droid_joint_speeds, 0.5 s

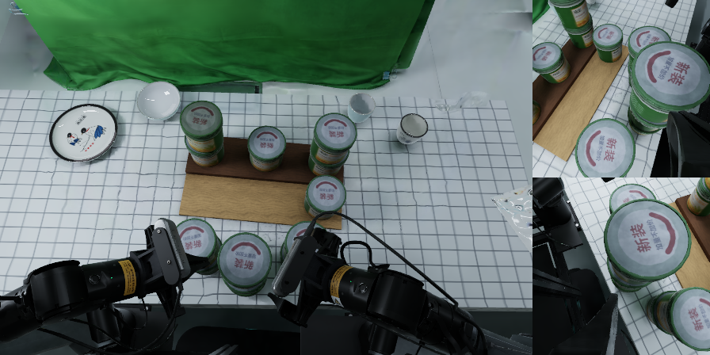R joints 70 57 -69 -10 64 4, 103 -76 303, 27 53 -80, 91 -41 3, 97. L joints -65 52 -65 3 61 1, 104 75 313, 29 -65 -70, -92 -39 -2, 0. Camera 12 -29 938, 38 0 -93, 4 -100 2

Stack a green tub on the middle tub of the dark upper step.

[0.15, 0.00, 0.01, -0.09, -0.04, 0.22, 0.00, -0.06, -0.05, 0.04, 0.02, 0.02, 0.02, 1.00]
